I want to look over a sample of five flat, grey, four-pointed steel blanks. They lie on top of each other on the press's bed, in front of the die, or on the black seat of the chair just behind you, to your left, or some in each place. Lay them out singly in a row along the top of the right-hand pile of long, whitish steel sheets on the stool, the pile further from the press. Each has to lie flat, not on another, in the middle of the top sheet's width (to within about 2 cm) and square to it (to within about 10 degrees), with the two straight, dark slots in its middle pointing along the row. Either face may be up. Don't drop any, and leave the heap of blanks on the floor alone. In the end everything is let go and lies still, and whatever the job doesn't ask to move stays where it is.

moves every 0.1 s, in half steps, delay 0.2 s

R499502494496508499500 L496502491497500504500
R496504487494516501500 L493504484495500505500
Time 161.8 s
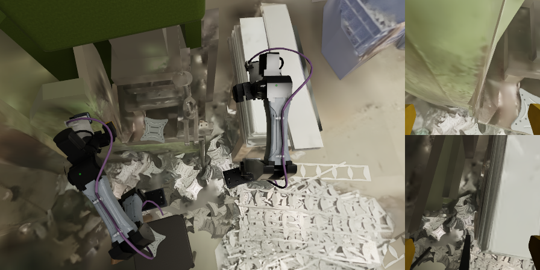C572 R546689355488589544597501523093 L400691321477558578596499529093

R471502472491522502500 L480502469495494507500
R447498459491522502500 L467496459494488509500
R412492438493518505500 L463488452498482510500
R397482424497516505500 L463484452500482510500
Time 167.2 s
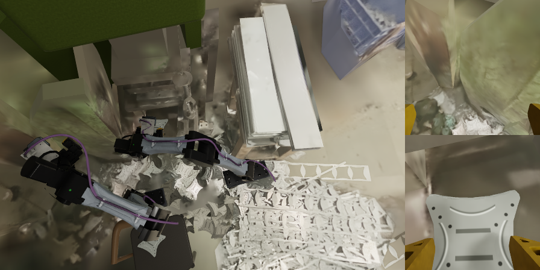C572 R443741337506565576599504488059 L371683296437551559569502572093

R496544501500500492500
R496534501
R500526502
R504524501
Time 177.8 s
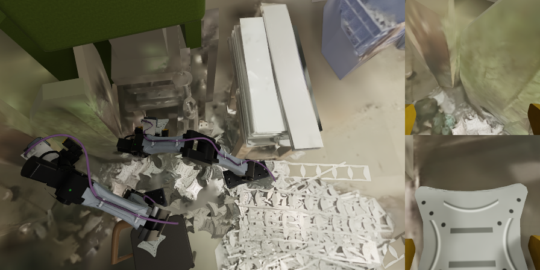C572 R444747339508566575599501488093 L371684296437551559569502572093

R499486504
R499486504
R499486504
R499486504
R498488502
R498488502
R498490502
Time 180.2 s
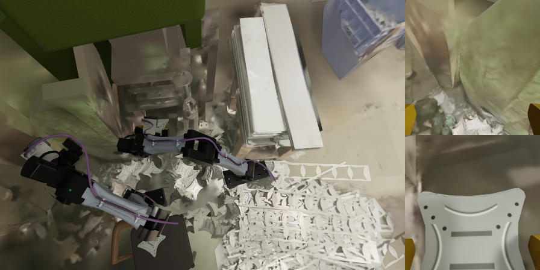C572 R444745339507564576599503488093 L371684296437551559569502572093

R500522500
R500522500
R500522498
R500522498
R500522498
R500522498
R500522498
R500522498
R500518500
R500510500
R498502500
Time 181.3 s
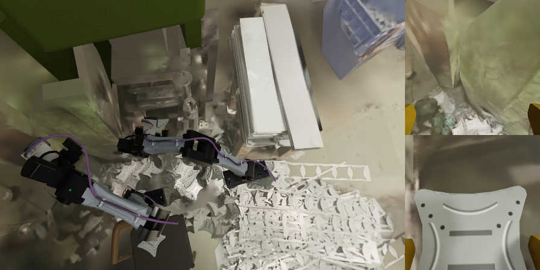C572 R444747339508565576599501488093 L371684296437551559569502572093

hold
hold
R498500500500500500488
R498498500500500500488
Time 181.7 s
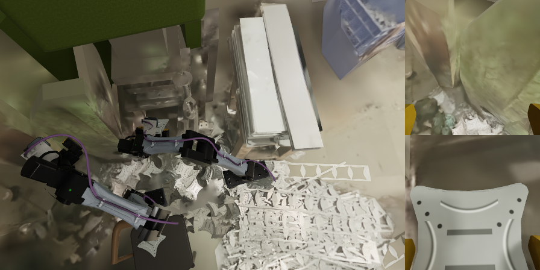C572 R444748339509565576599501488093 L371684296437551559569502572093

R498498500500500500493
hold
hold
hold
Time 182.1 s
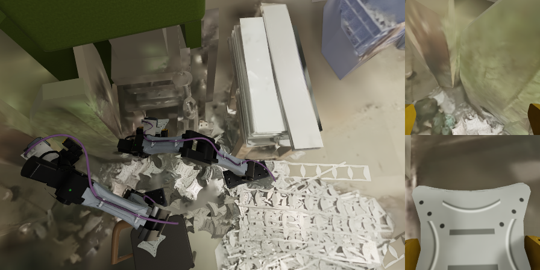C572 R444748339509565576599501488084 L371684296437551559569502572093

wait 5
R500492500500500502500
R500484500
R498474500501500506489
R498464500502500509489
R498456502504500511489
R498446502504500513490
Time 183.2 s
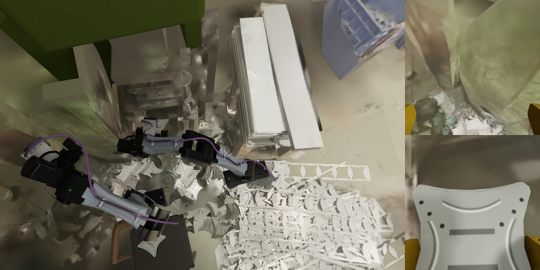C572 R444748339509565575599501488084 L371684296437551559569502572093

R498446502504500513490
R498446502504500513490
R498446502504500513490
R498446502504500513490
R498452502504500511490
R500466502502500509490
R502488502
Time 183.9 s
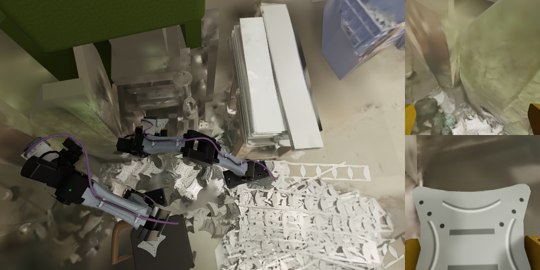C572 R443744339506565575599504488084 L371684296437551559569502572093

R502504500
R502510500
R502510500
R502510500
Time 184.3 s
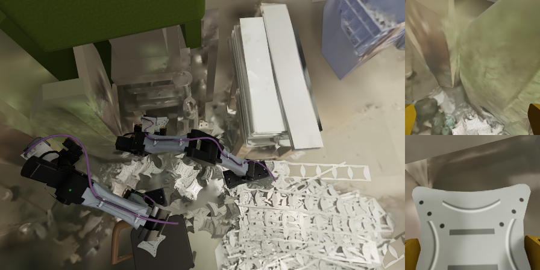C572 R443740339504565576599508488084 L371684296437551559569502572093

R502510500
R502510500
R502508502
R500506502
R500504502
R500504502
R504508501
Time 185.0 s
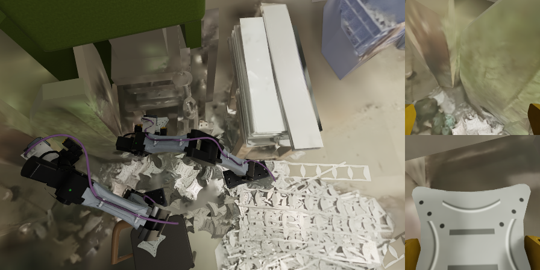C572 R443741339504565576599507488084 L371684296437551559569502572093

R510510500502500498490
R515516499501500496490
R514512501
R508508502502500498490
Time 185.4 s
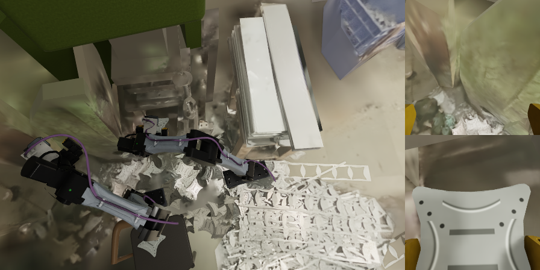C572 R445743339506565576599505488084 L371684296437551559569502572093

R504506503
R497500504502500500490
R499502504
R500504502
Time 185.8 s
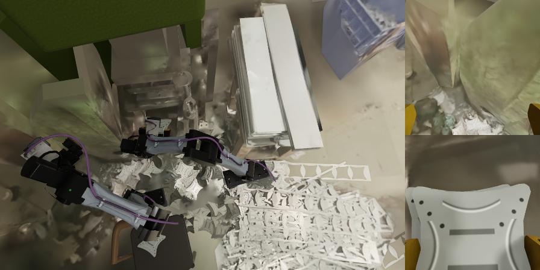C572 R447747338508566575599502488084 L371684296437551559569502572093

R500506502
R500504502
R498502502
R497502504502500498514
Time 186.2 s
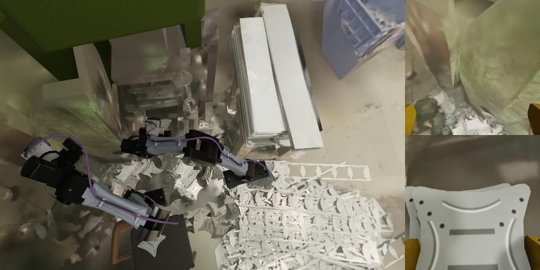C572 R447747338508566575599502488084 L371684296437551559569502572093

R498502502502500498510
R498502502502500498509
hold
R498504502
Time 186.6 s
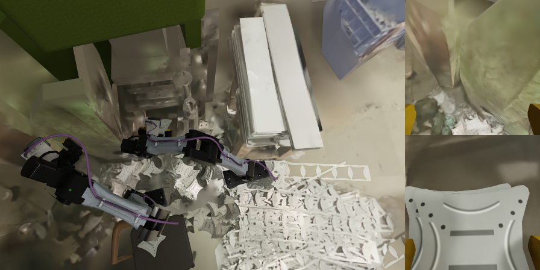C572 R447747338508565575599502488092 L371684296437551559569502572093

R498504502
R498504500
R498504500
R498504500
R498504500
R496502499
hold
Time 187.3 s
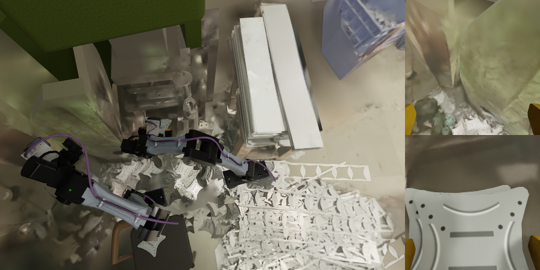C572 R447747339508565576599501488093 L371684296437551559569502572093

hold
hold
hold
hold
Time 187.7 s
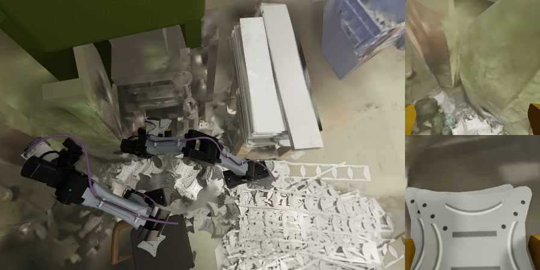C572 R447747339508565576599502488093 L371684296437551559569502572093

R502500500
R502502500
R502502500498500498480
R502502498498500500480
R502502498498500500489
R502502498498500498490
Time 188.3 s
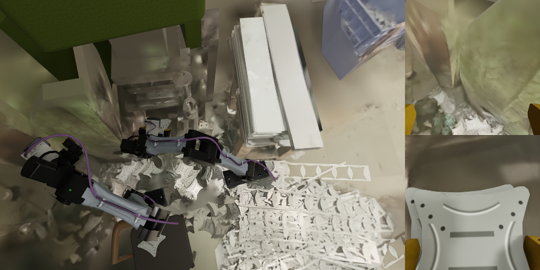C572 R447747339508565576599502488084 L371684296437551559569502572093

R502502498498500498490
R502502498498500498490
R502492498500500502490
R500482500499500504490
R500468500500500508490
R498454500502500513490
R498444500501500515490
R496432499503500517490
R498434500503500517490
R498440500501500516490
R498448500501500515490
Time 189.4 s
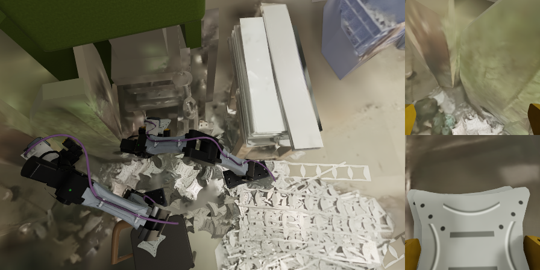C572 R447746339507564576599503488083 L371684296437551559569502572093

R498456500502500513490
R500460500500500510490
R500460500500500510490
R500464500500500510490
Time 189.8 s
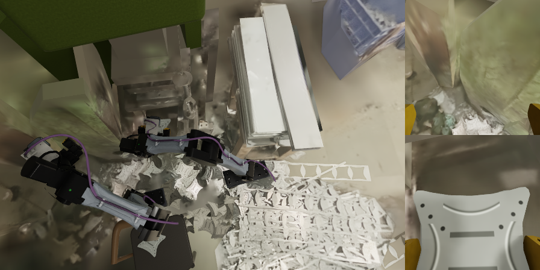C572 R446744339506564576599505488083 L371684296437551559569502572093

R500474500501500506490
R500492500
R502508498
R502510498
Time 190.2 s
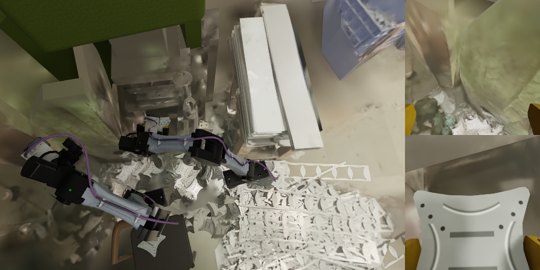C572 R446738339503564577599510488083 L371684296437551559569502572093

R502510500
R502510500
R502510500
R500510498
R500510498
R502510500
R502510500
R500504492496496497490
R499500485495494497490
R498480459487480493490
R497458434481468492490
R500416398471448492490
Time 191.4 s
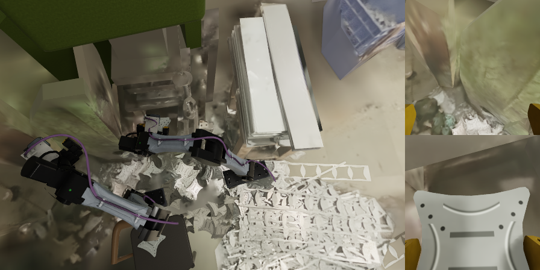C572 R446738338502565576599509489083 L371684296437551559569502572093

R503374372464434497490
R528346369461428500490
R555342378461428500490
R594358407463438501490
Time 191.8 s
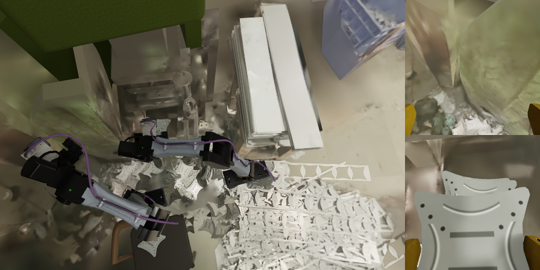C572 R446727325489575565599506511083 L371684296437551559569502572093

R623374426467448502490
R652404455471466500490
R668428474476480499490
R679462501480500496490
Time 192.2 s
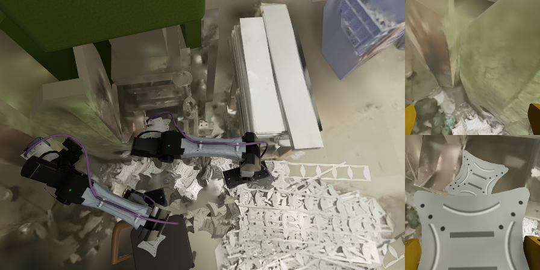C572 R460703312469583546592514536083 L371684296437551559569502572093

R681482513483512495490
R678500527489528492490
R673508541496540491490
R660512558502554488490
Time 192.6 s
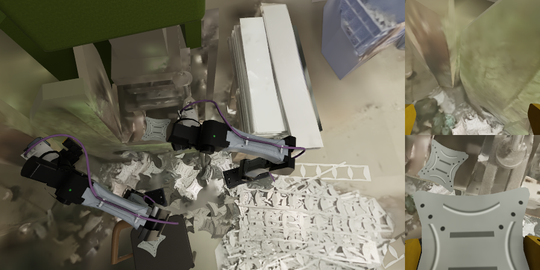C572 R490695314472587540594516531083 L371684296437551559569502572093

R646512576507566485490
R624506594513572478490
R612502606518576473490
R603496616518576469490
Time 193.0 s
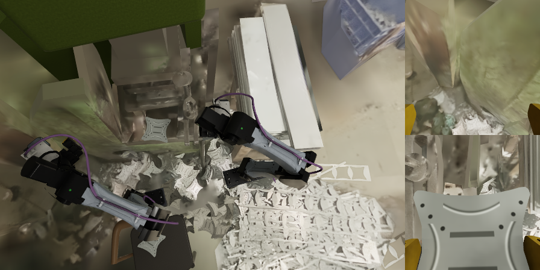C572 R516696324492589545600509500083 L371684296437551559569502572093

R602492624520578469490
R604486635522578470490
R606480643526576473490
R609486648525574474490
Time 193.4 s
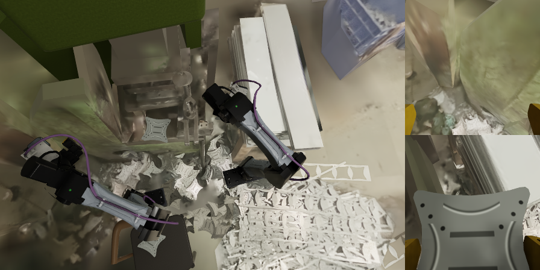C572 R534700341528586542591491459083 L371684296437551559569502572093

R613496651525570476490
R615508651526564481490
R619516652530560483490
R621522650533554486490
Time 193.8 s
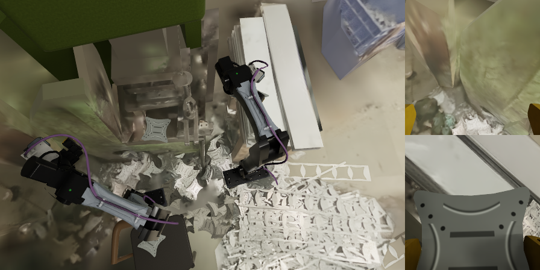C572 R553703362555580526565479427083 L371684296437551559569502572093

R621526648535550487490
R624530647539544489490
R628532648543540490490
R633532643545536489490
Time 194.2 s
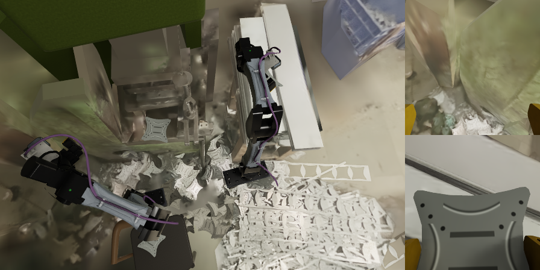C572 R573711382565575513540481410083 L371684296437551559569502572093

R636532639547532487490
R630536626544528486490
R624540612540524485490
R603546588529520487490
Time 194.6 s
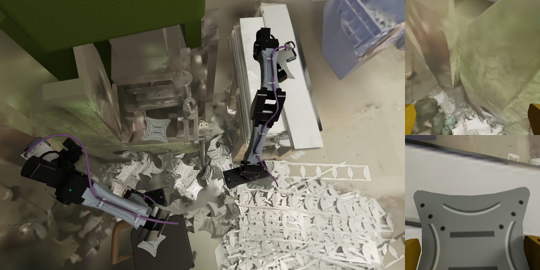C572 R594720400568572509521493402083 L371684296437551559569502572093

R586550568523516488490
R558544548514510491490
R539538538510506490490
R524516533510504490490
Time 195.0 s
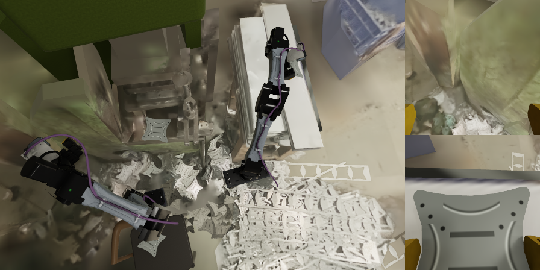C572 R610732410570571507510500400083 L371684296437551559569502572093

R517498530512502490490
R513486527512502490490
R511482527512502490490
R511484525512502490490
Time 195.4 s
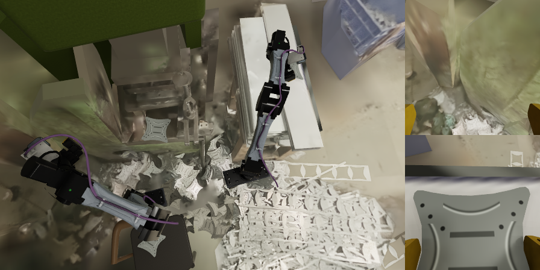C572 R612737411570571505508499400083 L371684296437551559569502572093

R510490520510502490490
R507498516505500493490
R506500511505500495490
R505502507
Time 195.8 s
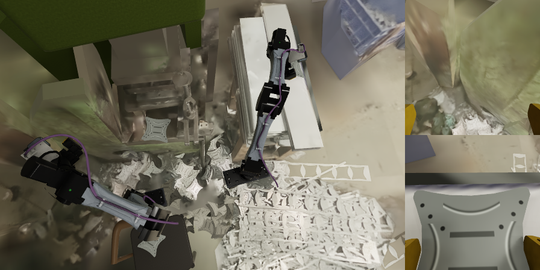C572 R613735413572569507508503400083 L371684296437551559569502572093

R503500505
hold
hold
R498504498
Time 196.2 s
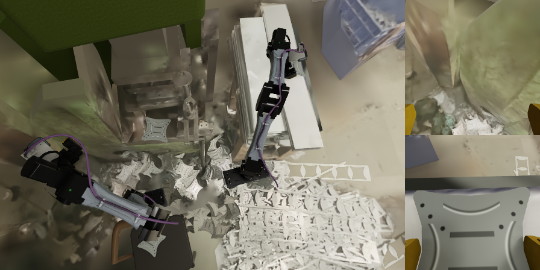C572 R614735415574567509507505400083 L371684296437551559569502572093

R496504497
R498504498
R499504496
R499504496
R498504498
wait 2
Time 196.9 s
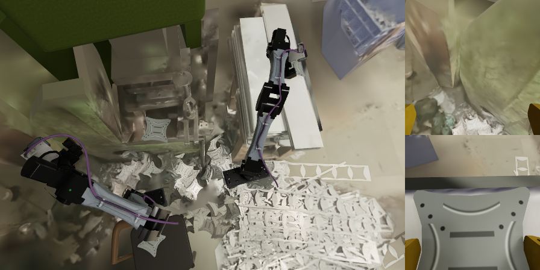C572 R614735415574567508508504400083 L371684296437551559569502572093

hold
R498506500498500500490
R498516498496500501490
R498522498
R500530498493500503490
R500528498494500501490
R500524500
R500514500498500502514
R500508500498500500511
